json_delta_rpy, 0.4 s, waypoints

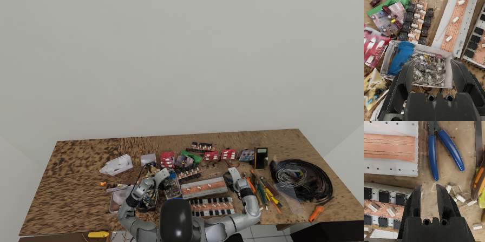R 260 -327 68, 25 6 -97, 19 -98 -1, 22. L 286 65 155, 34 -65 -67, -88 -48 2, 54. Camera -129 -13 1134, 68 -2 -74, -5 -100 -2

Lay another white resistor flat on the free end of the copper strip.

{"right": {"position": {"x": -20.0, "y": -53.7, "z": -14.6}, "rotation": {"roll": -1.5, "pitch": 5.1, "yaw": -15.1}, "grip": 0.28}, "left": {"position": {"x": 0.1, "y": 0.2, "z": 0.0}, "grip": 0.66}}
